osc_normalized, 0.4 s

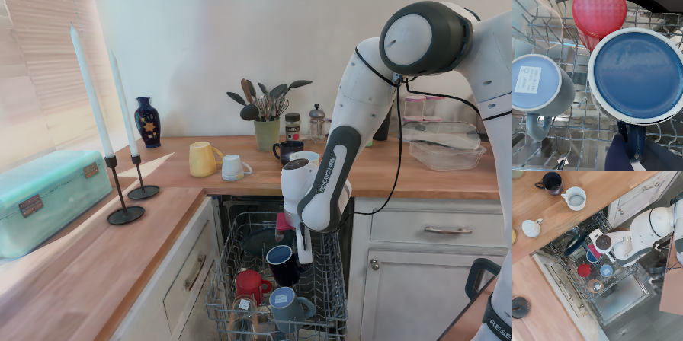R 479 53 -172, -1 -8 -100, 76 -65 4, 11. Camera -39 569 446, 76 -53 -38, -59 -80 -6

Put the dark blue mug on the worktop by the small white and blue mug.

[0.112, -0.016, 0.417, -0.197, -0.002, 0.171, 1.00]
